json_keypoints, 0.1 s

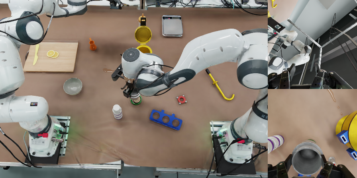R 206 38 130, 2 -1 -100, 84 -55 2, 70. L 543 72 465, -54 -82 18, 62 -24 75, 52. Camera -285 17 1158, 44 2 -90, 3 -100 -1
{"right": {"points": [203.5, 39.0, 250.1, 167.8, 62.7, 129.2, 243.4, 13.1, 131.0]}, "left": {"points": [608.0, 170.8, 443.2, 565.7, 63.5, 492.1, 521.0, 80.7, 438.3]}}

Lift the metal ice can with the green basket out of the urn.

{"right": {"points": [202.8, 31.8, 288.4, 181.2, 44.2, 168.3, 223.0, 16.4, 168.4]}, "left": {"points": [607.8, 170.8, 443.2, 565.5, 63.5, 492.1, 520.8, 80.7, 438.3]}}
